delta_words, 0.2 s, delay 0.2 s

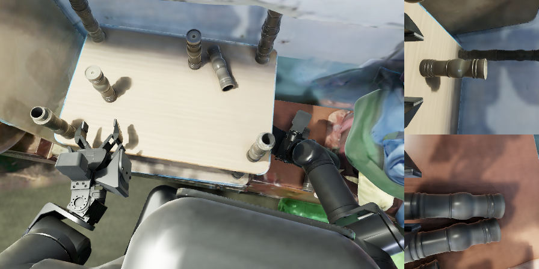R 312 1002 255, 21 96 20, 88 -9 -47, 56. L -261 658 234, -5 17 98, 100 0 6, 72. Camera 1038, 0 95 30, 100 0 0

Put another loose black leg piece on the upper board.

R right 4 down 19 away 5 tipnear 1 close 4 L right 0 tipaway 0 close 1
